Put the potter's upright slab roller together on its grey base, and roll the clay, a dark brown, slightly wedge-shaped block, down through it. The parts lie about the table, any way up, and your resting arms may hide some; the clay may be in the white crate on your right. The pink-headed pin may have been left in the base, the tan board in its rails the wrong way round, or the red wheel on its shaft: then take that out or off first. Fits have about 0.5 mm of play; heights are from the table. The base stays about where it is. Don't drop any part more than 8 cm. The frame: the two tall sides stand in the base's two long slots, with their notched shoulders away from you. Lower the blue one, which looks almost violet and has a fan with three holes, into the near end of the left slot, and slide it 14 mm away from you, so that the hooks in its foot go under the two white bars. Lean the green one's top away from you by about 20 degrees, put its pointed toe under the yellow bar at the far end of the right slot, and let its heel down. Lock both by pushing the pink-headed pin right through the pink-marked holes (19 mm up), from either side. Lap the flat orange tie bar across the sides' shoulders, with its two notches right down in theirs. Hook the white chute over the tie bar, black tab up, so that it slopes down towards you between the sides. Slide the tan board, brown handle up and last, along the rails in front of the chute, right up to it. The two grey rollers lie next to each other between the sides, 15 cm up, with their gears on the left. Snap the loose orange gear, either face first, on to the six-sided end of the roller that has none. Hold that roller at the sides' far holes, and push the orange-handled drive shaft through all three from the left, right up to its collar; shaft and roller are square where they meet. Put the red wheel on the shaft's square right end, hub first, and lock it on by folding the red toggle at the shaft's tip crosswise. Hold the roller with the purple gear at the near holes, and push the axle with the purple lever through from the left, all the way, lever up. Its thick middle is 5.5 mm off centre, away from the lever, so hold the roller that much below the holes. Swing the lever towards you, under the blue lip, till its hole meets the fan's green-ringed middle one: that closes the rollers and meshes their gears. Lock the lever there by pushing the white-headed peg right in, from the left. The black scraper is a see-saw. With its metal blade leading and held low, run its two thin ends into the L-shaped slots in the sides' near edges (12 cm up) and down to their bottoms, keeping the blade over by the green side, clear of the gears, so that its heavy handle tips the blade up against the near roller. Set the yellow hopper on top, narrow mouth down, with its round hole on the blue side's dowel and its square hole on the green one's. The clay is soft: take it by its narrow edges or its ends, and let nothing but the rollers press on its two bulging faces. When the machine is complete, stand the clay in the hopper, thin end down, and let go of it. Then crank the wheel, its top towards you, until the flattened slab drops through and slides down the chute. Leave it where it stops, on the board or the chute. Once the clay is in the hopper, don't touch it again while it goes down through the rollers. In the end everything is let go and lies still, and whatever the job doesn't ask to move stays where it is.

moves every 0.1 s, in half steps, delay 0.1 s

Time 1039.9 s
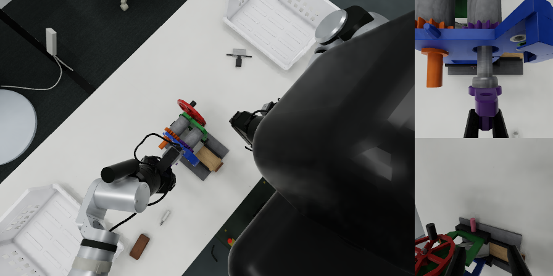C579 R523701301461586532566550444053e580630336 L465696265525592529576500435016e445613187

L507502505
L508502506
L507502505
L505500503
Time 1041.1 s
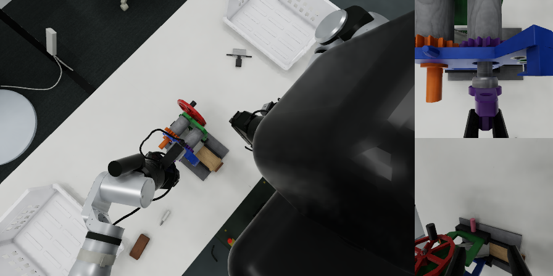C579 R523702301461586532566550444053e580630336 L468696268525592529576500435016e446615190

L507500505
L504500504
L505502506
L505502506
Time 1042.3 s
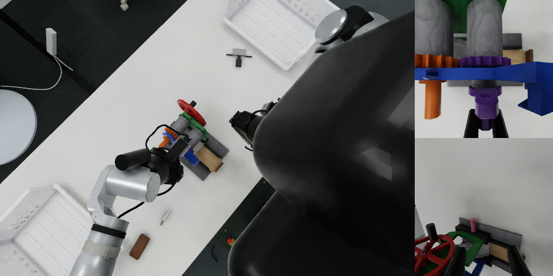C579 R523702301461586532566550444053e580630336 L471697271525592529576500435016e446617193

L504500504
L505500506
L507500507
L507500507
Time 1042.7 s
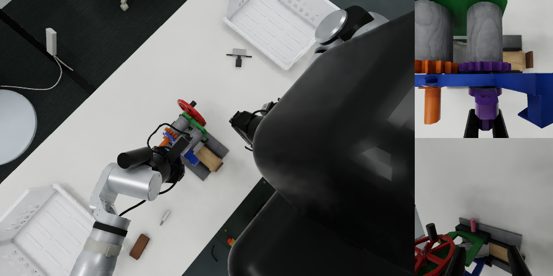C579 R523702301461586532566550444053e580630336 L472697272525592529576500435016e446617194

L504500504
hold
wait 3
L500500500505500506490
L500502500512500513490
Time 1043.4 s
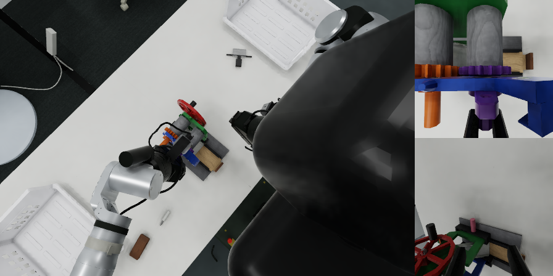C579 R523702301461586532566550444053e580630336 L472697273524592529576501435016e446617194

L499502499516500515490
L500500500500500500490
L500500500500500500490
hold
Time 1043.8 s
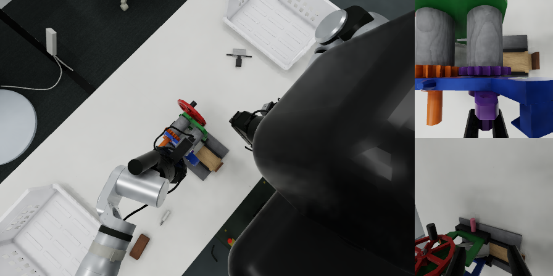C579 R523702301461586532566550444053e580630336 L472697273519592534576508435016e447618192

hold
hold
hold
L499500499505500506490
L497500497512500513490
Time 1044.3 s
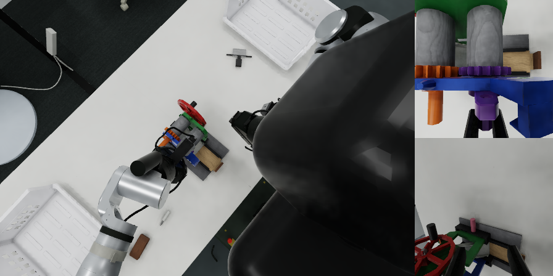C579 R523702301461586532566550444053e580630336 L472697273517592535575511435016e447618191

L499502496513498515490
L499502496513498515490
L499500496513500515490
L498502494512500513490
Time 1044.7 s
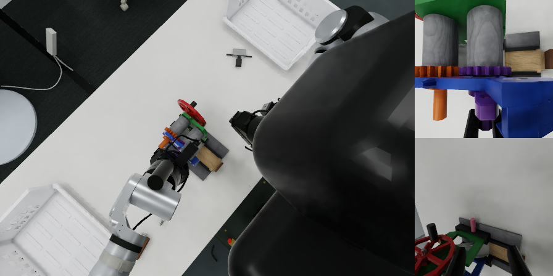C579 R523702301461586532566550444053e580630336 L472697273507589544573526437016e449620187

L498502494512500513490
L499502496513498515490
L499502496513498515490
L499500496512500513490
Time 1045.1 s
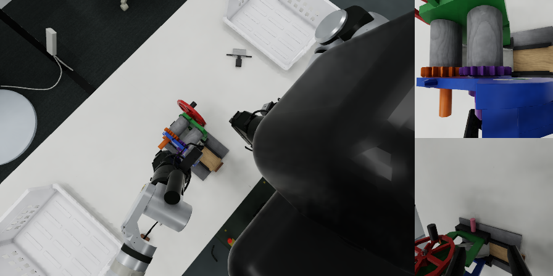C579 R523702301461586532566550444053e580630336 L472697273497585553570540440016e452623182

L499500496510500515490
L500502497512498513490
L501502499512498513490
L500502497512498513490
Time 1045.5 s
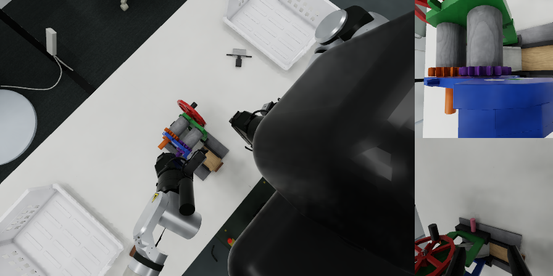C579 R523702301461586532566550444053e580630336 L471697273488579561565552444016e456627177

L499502496513498515490
L499502496513500515490
L500502497512500513490
L500502497512498513490
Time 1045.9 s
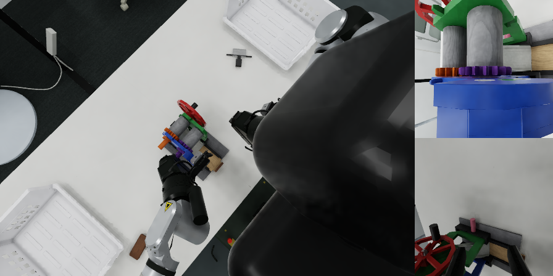C579 R523702301461586532566550444053e580630336 L471697273480570568558565450016e462631173

L499502496512498513490
L499502496512498513490
L500500497512498513490
L500500497512498513490
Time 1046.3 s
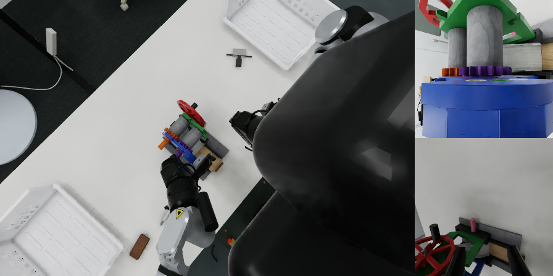C579 R523702301461586532566550444053e580630336 L471696273472560575549576458016e470635168

L500502497513500515490
L500502497513500515490
L500502497512498513490
L499500499512498513490
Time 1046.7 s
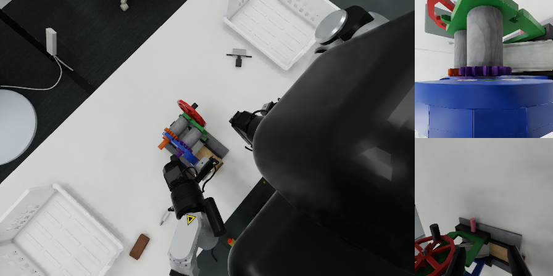C579 R523702301461586532566550444053e580630336 L471696273466550580541584465016e477638165

L500502497507500507490
L499502496
hold
hold
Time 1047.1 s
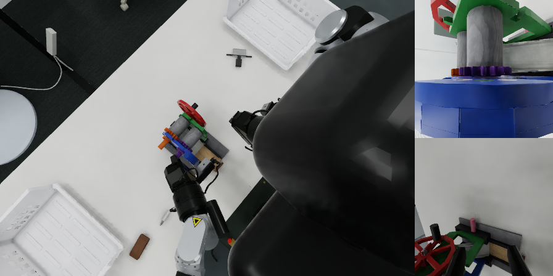C579 R523702301461586532566550444053e580630336 L471696273464545582537587468016e481640164

hold
L499500499500498500514
L499500499499498501509
L499500499499500501506
hold
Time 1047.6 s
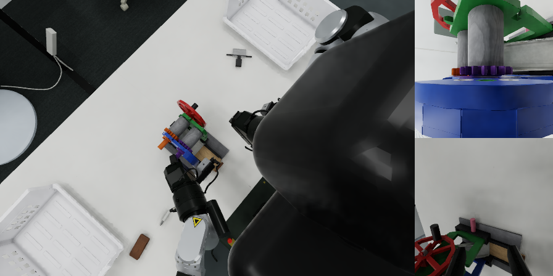C579 R523702301461586532566550444053e580630336 L471696273463545582537587468025e481640164

hold
hold
L505496490
L510490481
L511488474
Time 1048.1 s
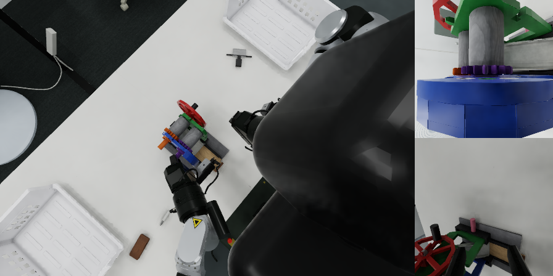C579 R523702301461586532566550444053e580630336 L472695272464545582537587468025e481639163

L511488474
L510490475
L508494479
L507454481
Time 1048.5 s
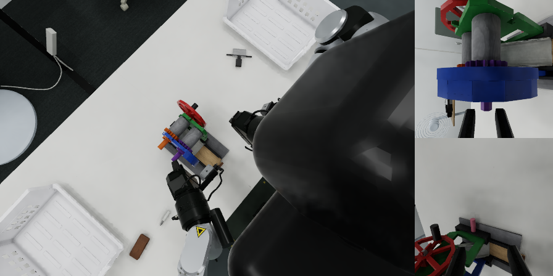C579 R523702301461586532566550444053e580630336 L474693267464545582537587468025e481636159

L508414482
L506440489
L503484495
L500502494
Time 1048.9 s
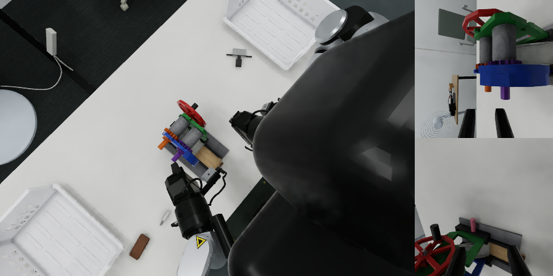C579 R523702301461586532566550444053e580630336 L475682265464545582537588468025e479632155

hold
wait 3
L497502500500498497500e501502501
L492504499502494493500e501502501
L483506499503486489500e503504503
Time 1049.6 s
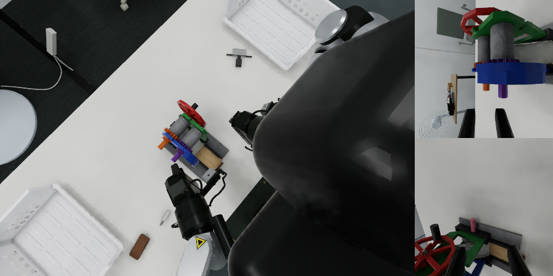C579 R523702301461586532566550444053e580630336 L475682264464546581539587469025e479632155

L475512496502480485500e504508504
L466514495505474479500e505508506
L458516492507468475500e505508506
L453520489509464471500e507510507
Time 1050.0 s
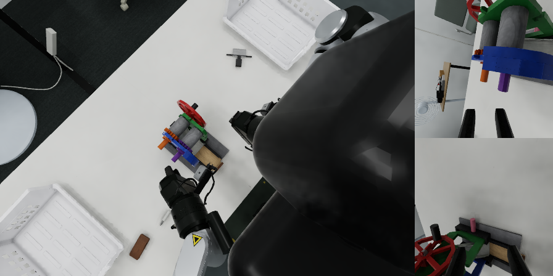C579 R523702301461586532566550444053e580630336 L469685263457549576555581479025e480633156

L450522486510458467500e507512507
L447526480511452464500e508514509
L448530477512448462500e509514510
L448532474515444460500e511514512
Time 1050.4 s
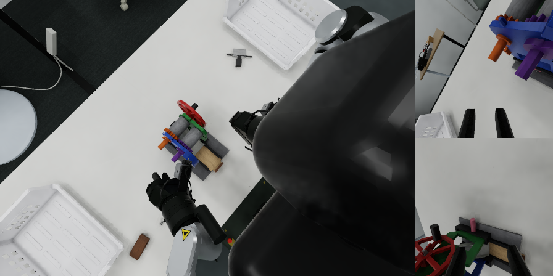C579 R523702301461586532566550444053e580630336 L459691258448557564577564506025e481635157

L449532470517440458500e511514512
L453534465517436458500e511514512
L458536462519434459500e511516512
L465536461521430460500e512514513
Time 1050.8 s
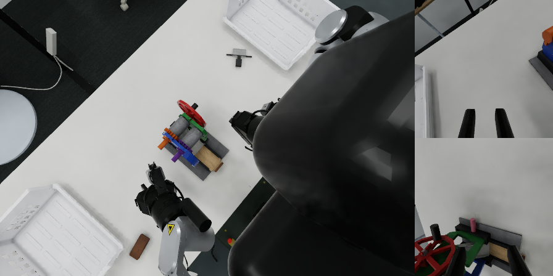C579 R523702301461586532566550444053e580630336 L450699251443568546580534550025e483638160

L473538457519428459500e512516513
L480538459519428459500e512514513
L484536458519426461500e512514513
L494534460518426463500e512514513
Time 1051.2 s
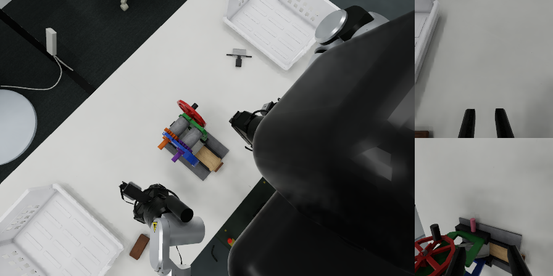C579 R523702301461586532566550444053e580630336 L445707241446580526547503588025e486641162

L502532460518426463500e512514513
L509530465518426466500e512512513
L515528468513428467500e512512513
L522526470512432468500e512512513
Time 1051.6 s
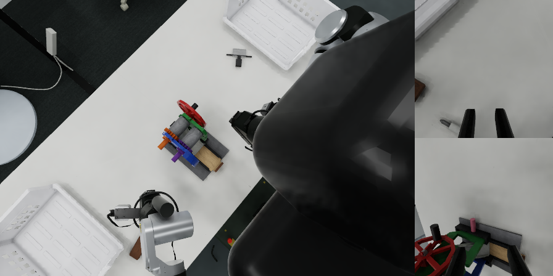C579 R523702301461586532566550444053e580630336 L447714233460591510492485599025e488643165

L523520477512434471500e511510512
L527518479509438471500e511510512
L528516483506442473500e511510512
L526512487506446476500e509508510
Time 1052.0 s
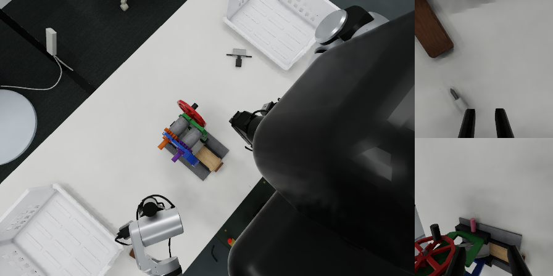C579 R523702301461586532566550444053e580630336 L453719227479598502444486582025e490645167

L526508493505454479500e508508509
L522506494504460480500e508506509
L520504496501466483500e507506507
L516502497501472489500e505504506
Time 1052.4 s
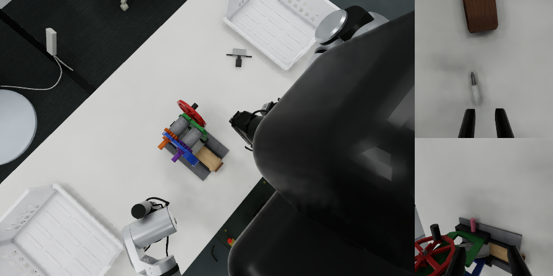C579 R523702301461586532566550444053e580630336 L458721225494600500419495559025e492647168

L511500501502480490500e504504504
L506500500502490493500e503502503
Le501502501
hold
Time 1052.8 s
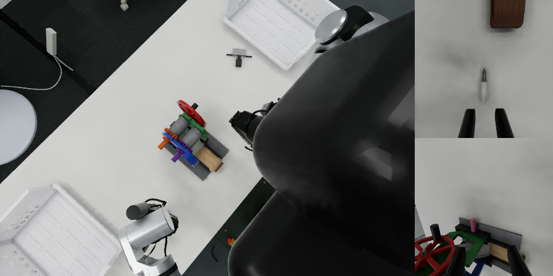C579 R523702301461586532566550444053e580630336 L461721225500600500413500549025e493647169

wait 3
L501512501500500500507
L503524500500502500507
L504530502499506501500
L503520503
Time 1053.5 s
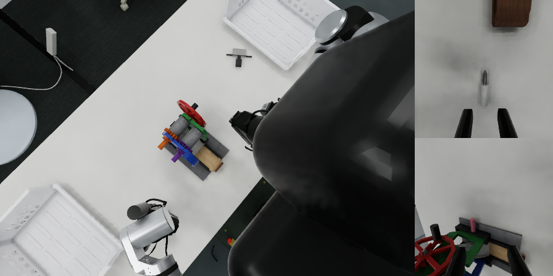C579 R523702301461586532566550444053e580630336 L461724225500600500413500549031e493648170

L501520504
L500526503
L501528501
L500518503
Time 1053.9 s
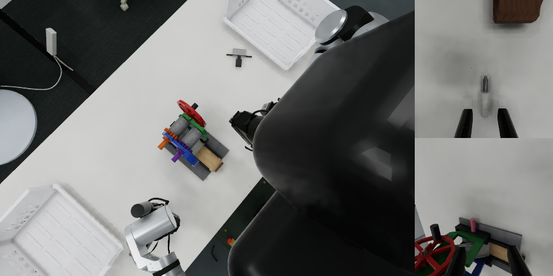C579 R523702301461586532566550444053e580630336 L461729225500600500413500550031e493648171

L500518503
L500524503
L501516501500502500469
L499504501501502501469
